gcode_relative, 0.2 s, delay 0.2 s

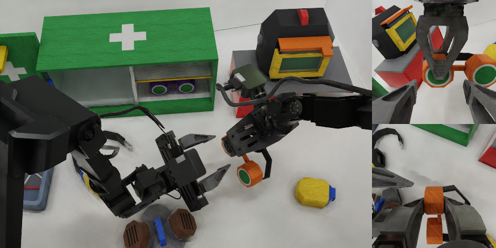R 294 -68 146, 27 37 -89, 49 -85 -21, 28. L 274 -28 146, 49 -85 -20, -82 -38 -43, 55. Camera -104 59 826, 55 -4 -83, -7 -100 0

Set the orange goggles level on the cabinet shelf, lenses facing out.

T1 G91 G1 X0.0 Y0.0 Z0.0 A0.0 B0.0 C0.0 S0.0
T2 G91 G1 X3.1 Y-4.3 Z-0.9 A0.0 B0.0 C0.0 S54.8
